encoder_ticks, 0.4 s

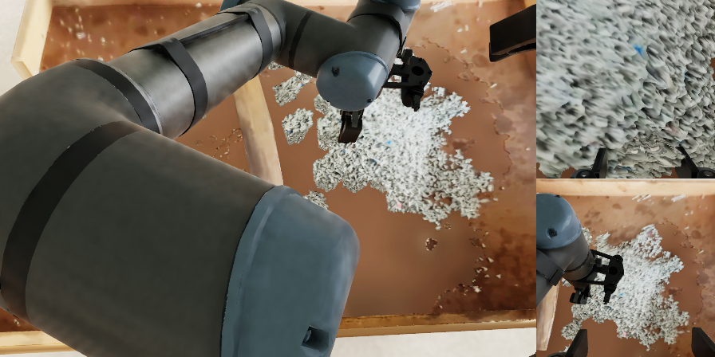R joints -71 -54 -112 -77 81 15, 380 -307 433, 49 0 -87, 1 -100 1, 88. L joints -119 -121 -86 -63 90 72, 519 -192 96, 0 1 -100, -98 21 0, 61. Camera 67 6 767, 46 -6 -89, -7 -100 3
1238,1436,776,1176,2969,2220,88,692,670,1070,1331,3077,2873,61

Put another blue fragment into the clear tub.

1238,1436,776,1176,2969,2220,88,769,759,1034,1280,3075,2909,60
